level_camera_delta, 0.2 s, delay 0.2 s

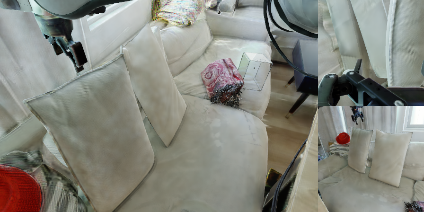R -272 279 488, -18 95 24, 74 29 -61, 87. Camera 845, -4 69 72, 100 5 0

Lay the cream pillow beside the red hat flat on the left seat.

R498580502500500500500
